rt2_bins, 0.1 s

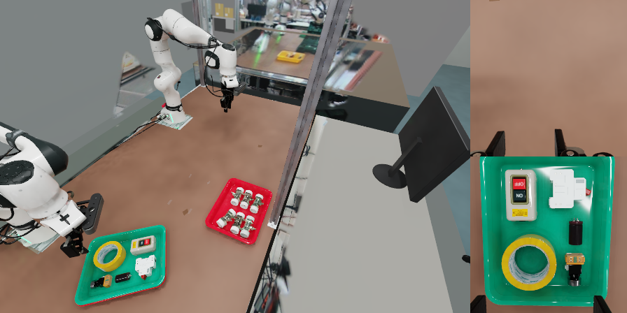R 441 -499 274, -1 0 -100, 62 -79 0, 89. L 521 412 307, -1 0 -100, -1 -100 0, 46. Camera 1007 -563 968, -29 65 -70, 91 42 2

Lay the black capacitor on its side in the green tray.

1 128 128 128 128 128 128 0 128 128 128 128 128 128 122
